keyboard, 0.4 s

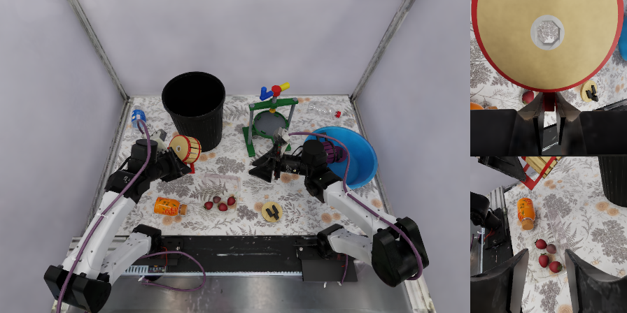R 58 732 398, -96 12 26, 29 37 88, 45. L -172 754 401, 42 64 64, 83 -55 1, 12. Camera 961, -1 86 51, 100 1 0

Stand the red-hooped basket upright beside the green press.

R> d8 r30 w14 k11 e1 j12 z5 L> d36 r30 w5 i9 e1 l12 x12
